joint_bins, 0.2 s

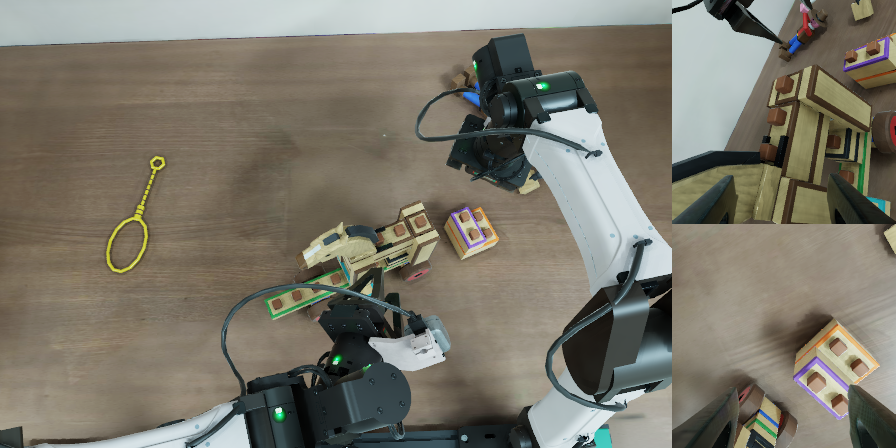R joints 9 105 95 -70 0 35, 381 -185 164, 18 2 -98, -43 -90 -9, 50. L joints -78 67 38 -3 -48 29, 196 -34 212, 85 -39 -35, -50 -44 -74, 43. Camera 29 31 896, 35 -1 -94, -3 -100 0

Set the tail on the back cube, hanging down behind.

128 135 127 133 143 153 140 128 128 128 128 128 128 116
